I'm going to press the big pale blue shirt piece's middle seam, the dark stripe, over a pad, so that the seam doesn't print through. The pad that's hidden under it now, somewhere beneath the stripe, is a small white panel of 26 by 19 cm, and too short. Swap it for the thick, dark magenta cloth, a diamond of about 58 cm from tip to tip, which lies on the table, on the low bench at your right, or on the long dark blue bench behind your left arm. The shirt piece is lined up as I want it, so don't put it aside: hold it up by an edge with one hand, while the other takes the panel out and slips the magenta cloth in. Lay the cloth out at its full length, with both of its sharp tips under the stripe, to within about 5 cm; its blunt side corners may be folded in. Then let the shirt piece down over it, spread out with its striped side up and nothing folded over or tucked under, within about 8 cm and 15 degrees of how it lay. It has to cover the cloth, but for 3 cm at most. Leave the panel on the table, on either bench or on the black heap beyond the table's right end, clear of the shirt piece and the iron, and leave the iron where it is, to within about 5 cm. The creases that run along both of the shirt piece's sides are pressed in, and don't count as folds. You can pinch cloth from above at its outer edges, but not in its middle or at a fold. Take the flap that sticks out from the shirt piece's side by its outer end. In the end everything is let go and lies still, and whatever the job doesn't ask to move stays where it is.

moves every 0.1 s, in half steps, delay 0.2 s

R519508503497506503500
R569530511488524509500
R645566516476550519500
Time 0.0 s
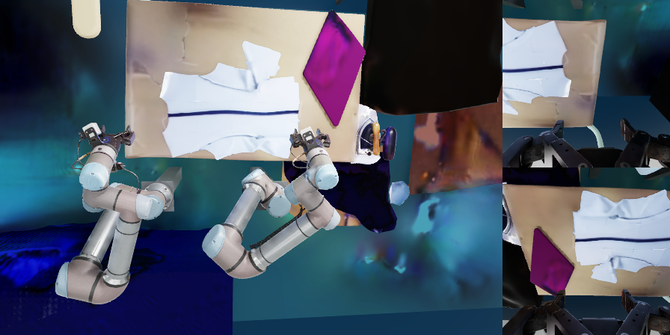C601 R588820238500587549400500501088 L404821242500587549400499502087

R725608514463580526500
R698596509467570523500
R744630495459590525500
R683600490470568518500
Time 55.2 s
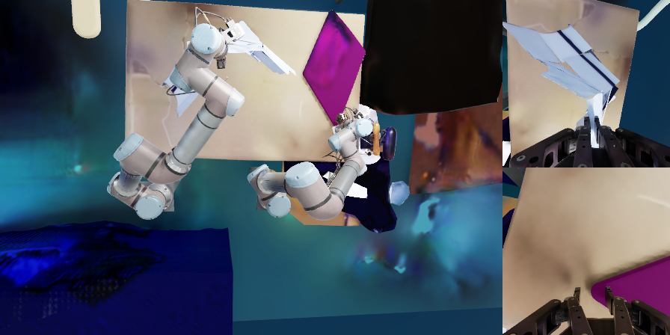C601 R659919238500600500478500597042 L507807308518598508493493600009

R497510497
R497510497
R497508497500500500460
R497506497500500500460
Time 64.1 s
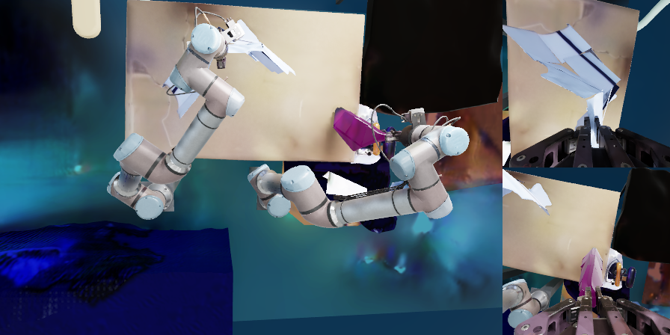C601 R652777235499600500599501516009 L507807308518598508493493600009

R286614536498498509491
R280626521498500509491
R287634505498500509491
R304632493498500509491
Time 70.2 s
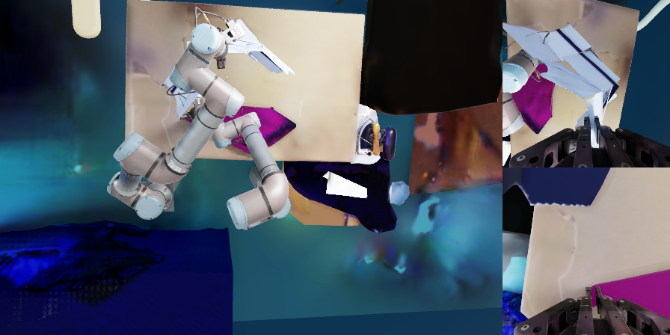C601 R459912250455589495588546511009 L507807308518598508493493600009

R484508496
R492504500
hold
hold
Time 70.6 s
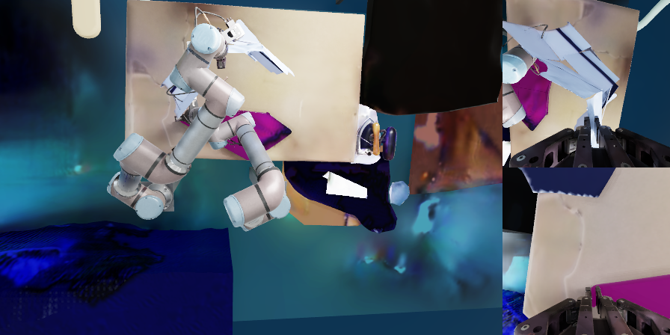C601 R454914248454589494588547510009 L507807308518598508493493600009

hold
hold
hold
hold
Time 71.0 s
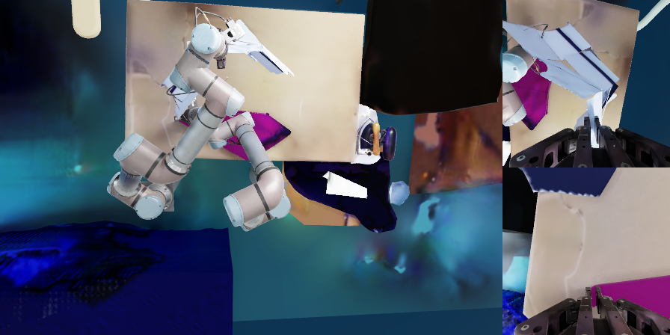C601 R453915248454588494588547510009 L507807308518598508493493600009

hold
hold
hold
hold
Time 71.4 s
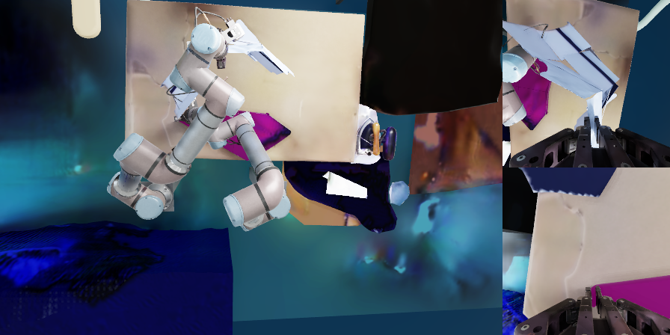C601 R453915248454588494588547510009 L507807308518598508493493600009

hold
hold
hold
hold
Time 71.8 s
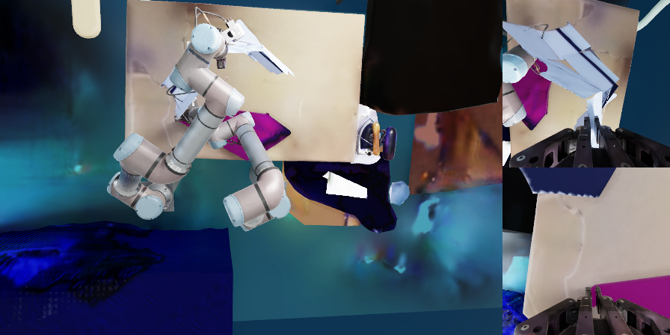C601 R453915249454588494588547510009 L507807308518598508493493600009

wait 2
R501504510
R499508521500496498491
R499510527
R497514536499494496491
R498514540501494496491
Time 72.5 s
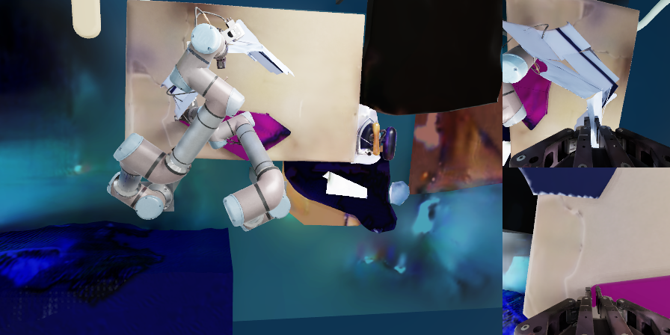C601 R453915249454589494588547511009 L507807308518598508493493600009

R498514540501494496491
R498514540501494496491
R497512538
R497512536
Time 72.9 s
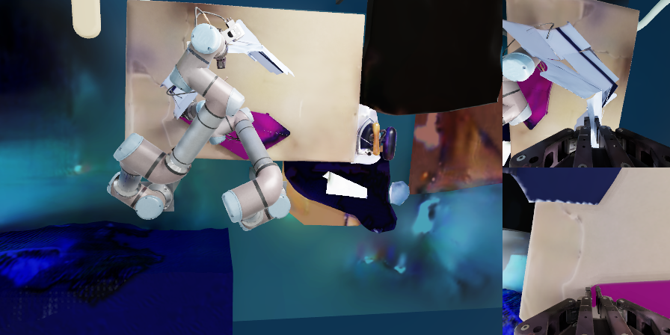C601 R453916253455589493588545513009 L507807308518598508493493600009

R498510532
R500508523500498498533
R500506515500498498533
R500504508500498500533
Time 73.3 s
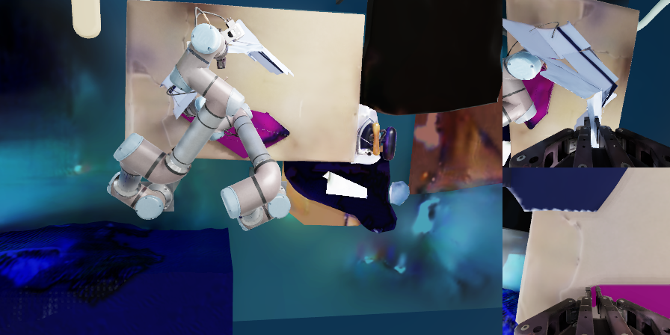C601 R453917258456590493589544514009 L507807308518598508493493600009

R499504504500498500533
R500504502500500500521
R500502502500500500506
hold
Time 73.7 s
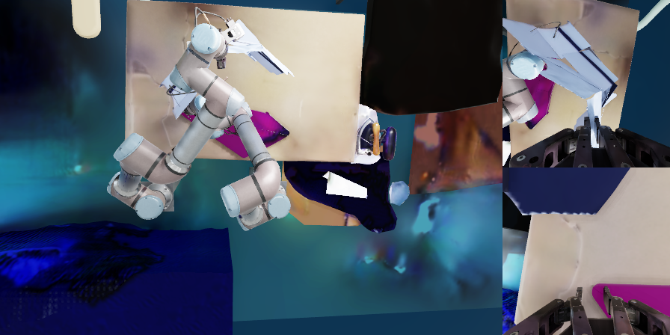C601 R453918259457590493589544515039 L507807308518598508493493600009

hold
hold
hold
hold
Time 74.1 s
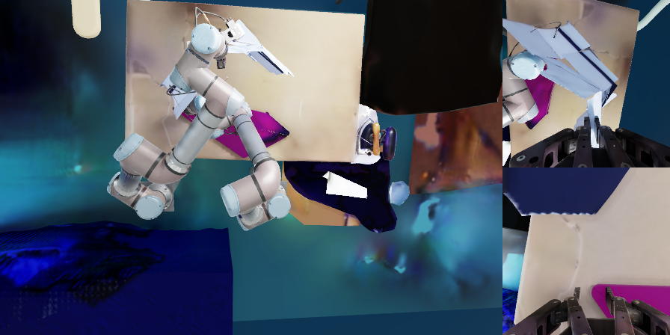C601 R453918259457590492589544515042 L507807308518598508493493600009

hold
hold
R500488500
R500476500
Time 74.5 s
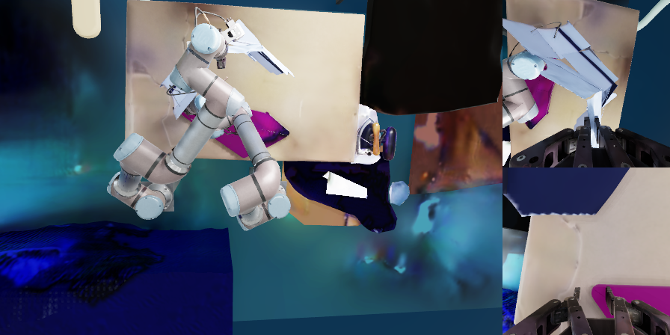C601 R453918259457590493589544515042 L507807308518598508493493600009

R500468500
R500458500
R500454500
R500460500
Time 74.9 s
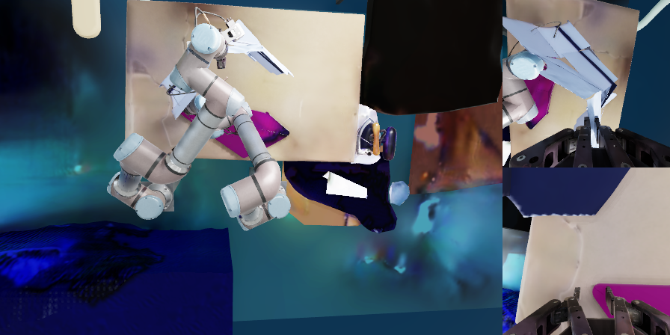C601 R453917259457590492589544515042 L507807308518598508493493600009

R500468500
R500480500
R500486500
R500492500
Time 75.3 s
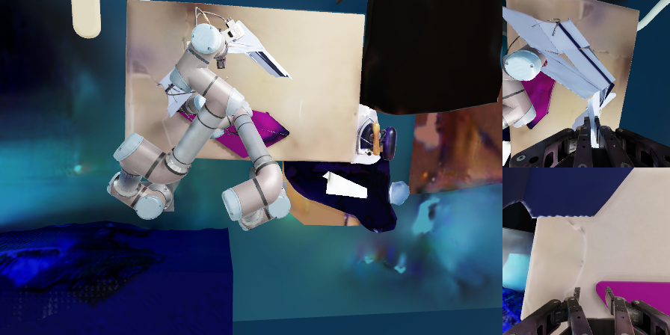C601 R453912259457590492589544515042 L507807308518598508493493600009

R500494500
R500496500
hold
hold
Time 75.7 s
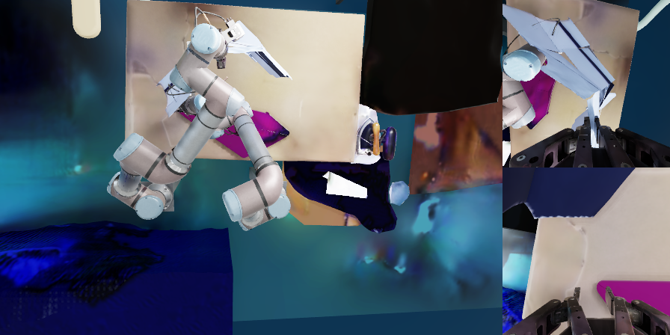C601 R453911259457590492589544515042 L507807308518598508493493600009

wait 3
R518496497500500498500
R570482492502504493500
R641464478503510487500
R717452452503514481500
R771448420504518476500
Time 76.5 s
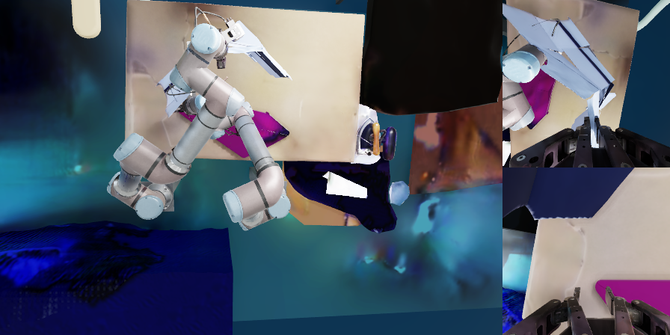C601 R456909259458590493589543515042 L507807308518598508493493600009

R725462426503516479500
R733472401502516477500
R722486383500516477500
R707496374498516478500
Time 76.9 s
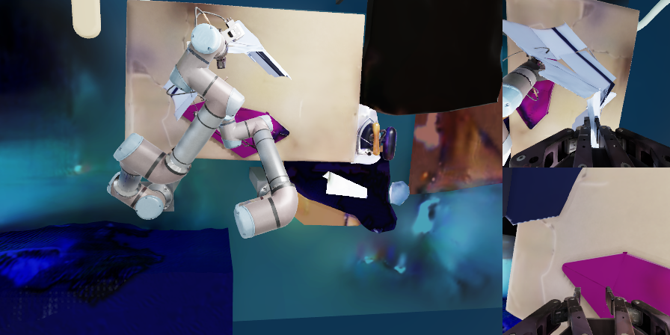C601 R483903253465594498593535509042 L507807308518598508493493600009

R668504389497512482500
R613508417499508488500
R567508448498506492500
R534506471
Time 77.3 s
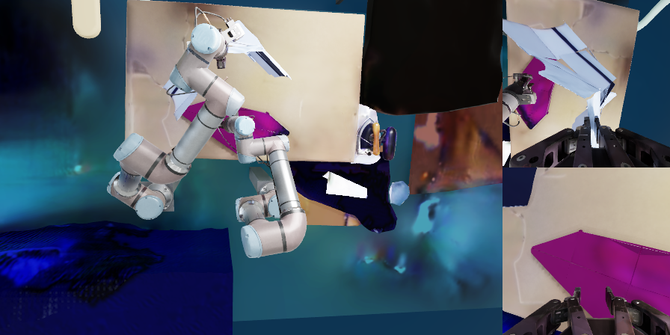C601 R508901240473596500596527503042 L507807308518598508493493600009

R516504483
R508504492
R505504495
R501502496
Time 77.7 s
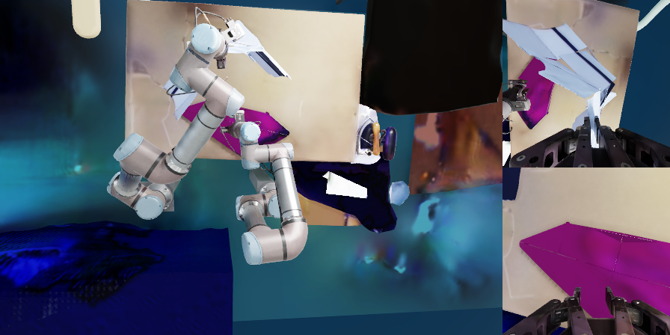C601 R514902235476597500597524501042 L507807308518598508493493600009

hold
hold
hold
R512500505
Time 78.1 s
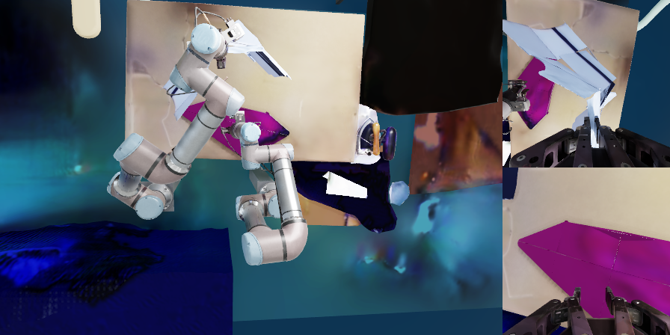C601 R514902234476597499597524501042 L507807308518598508493493600009

R549504512503504495500
R603508523504510491500
R666512527505516486500
R723516523505524480500
R768518507502528477500
R716514498501522481500
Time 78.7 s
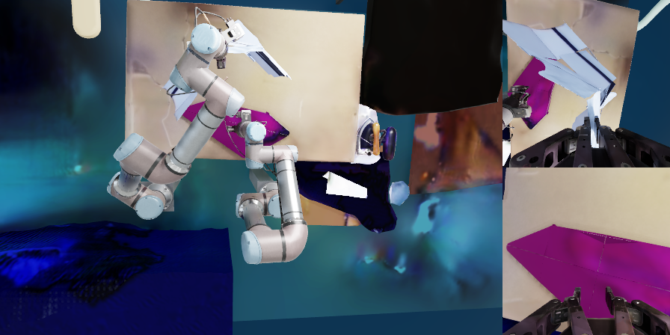C601 R525903237479598501598521498042 L507807308518598508493493600009

R730516478499524480500
R732516455496526478500
R739518434495528479500
R729518418491528480500
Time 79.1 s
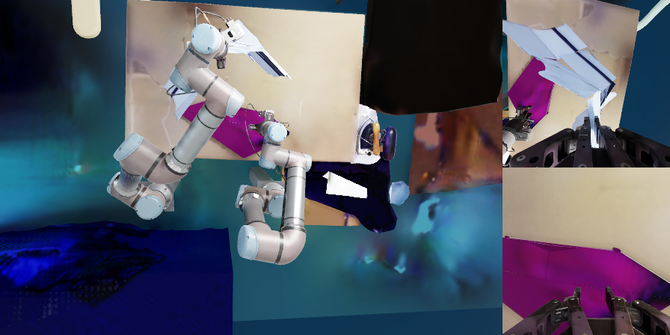C601 R554905237488599504598512488042 L507807308518598508493493600009

R695516417491524482500
R646512427493518487500
R594508449494512491500
R554504470497506495500
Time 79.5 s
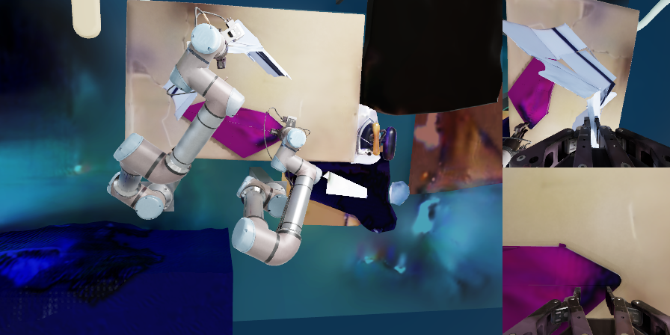C601 R581907229497600502597503477042 L507807308518598508493493600009

R527502485
R513500493
R505500497
hold
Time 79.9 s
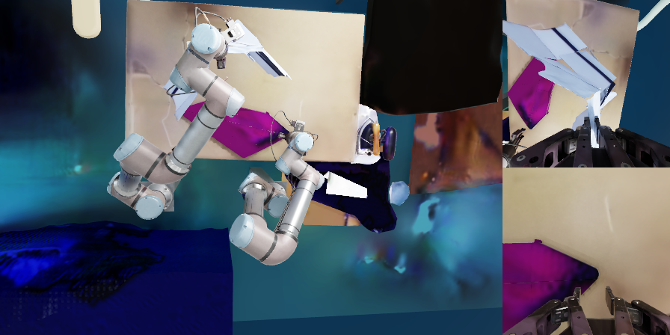C601 R589908224500600500596500473042 L507807308518598508493493600009

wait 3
R503510505
R506518507
R509526510
R509530510
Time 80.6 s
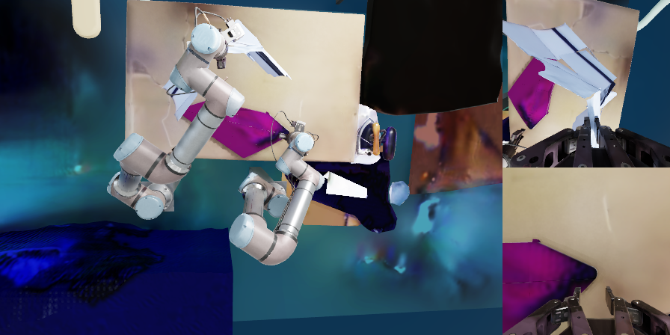C601 R590908224500600500596500473042 L507807308518598508493493600009

R509530510
R508530508
R506528509
R506526507
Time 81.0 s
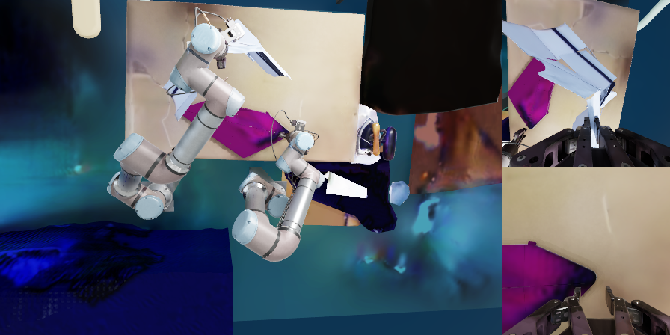C601 R591911225500600500596500473042 L507807308518598508493493600009

R506524507
R505520505500498500500
R503518505
R503516503
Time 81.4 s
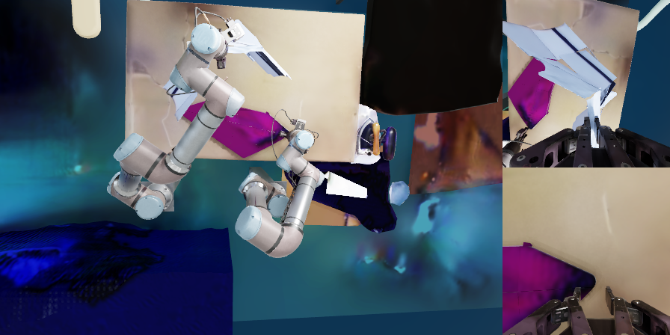C601 R592914226500600500596500473042 L507807308518598508493493600009

R503516503
R500514502
R500514502
R500512502
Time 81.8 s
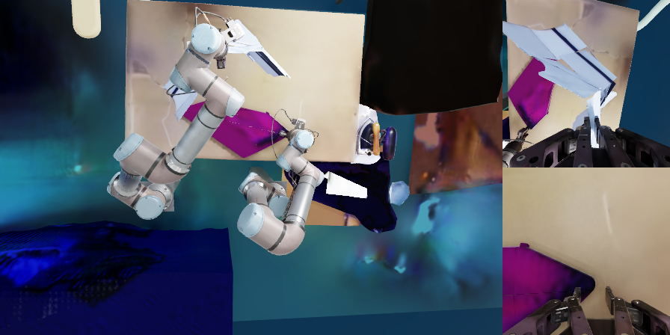C601 R593916226501600500596500474042 L507807308518598508493493600009

R500512502
R500510502
R500510500
R500510500
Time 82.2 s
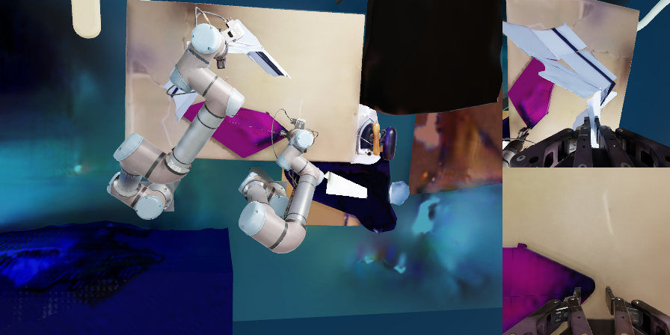C601 R593918227501600500597500474042 L507807308518598508493493600009

R500510500
R500510500
R500510500
R500510500
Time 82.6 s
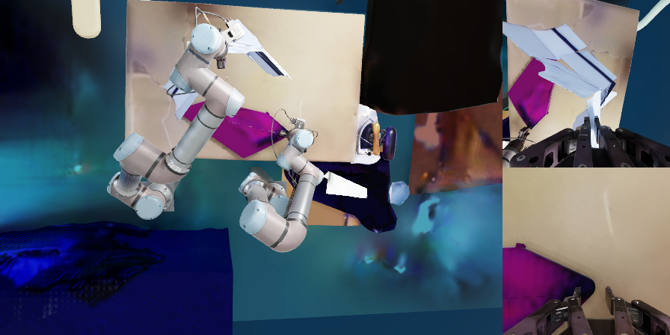C601 R593919227501600500597500474042 L507807308518598508493493600009

R500510500
R500510500
R498510499
R498508499
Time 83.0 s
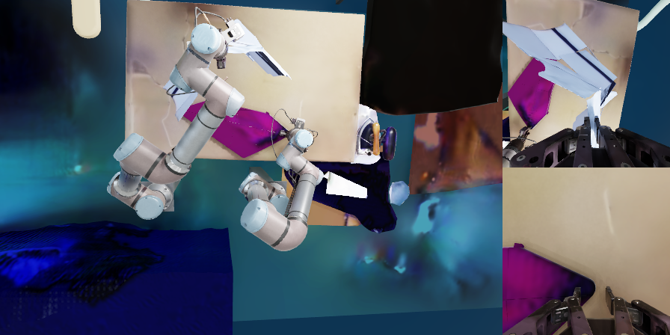C601 R593920227501600500597500474042 L507807308518598508493493600009

R498506499498500500460
R498504500498500500460
R500502500498500500460
hold
